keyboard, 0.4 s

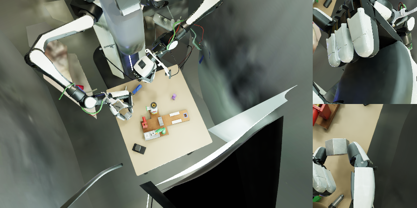R -149 1378 346, 9 93 -36, -69 -21 -70, 37, tips 43 105 67, 46 42 73, 22 75 5, 35 74 -9, 46 75 -28. L -45 1317 526, -24 95 22, -79 -6 -61, 25, tips 39 -99 72, 39 -47 74, 22 -73 14, 36 -74 -2, 51 -73 -16. Camera 1452, 0 96 28, 100 0 0

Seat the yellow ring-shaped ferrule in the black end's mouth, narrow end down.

R> d12 r19 w13 i7 e4 l6 x15 L> d7 r48 s31 k3 q8 x12
